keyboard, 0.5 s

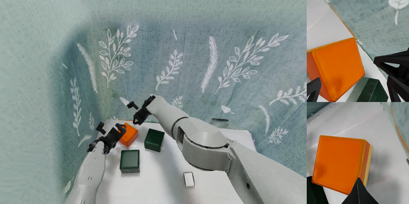R -117 787 524, -57 82 -5, 40 33 85, 0. L -190 765 446, 26 59 76, 60 -72 36, 89. Base. Camera 903, 0 75 66, 100 0 0

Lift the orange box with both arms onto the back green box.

R> f10 w7 i1 L> a2 f20 w1
